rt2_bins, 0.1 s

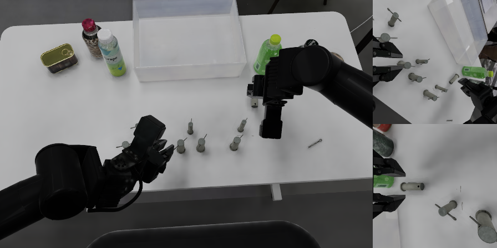R 553 -200 77, 34 -3 -94, 9 100 0, 36. L 372 64 121, 55 -42 -72, -60 -80 1, 16. Camera 143 11 846, 38 0 -93, 1 -100 0

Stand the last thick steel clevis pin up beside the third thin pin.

0 130 128 122 128 128 128 168 128 128 128 128 128 128 215
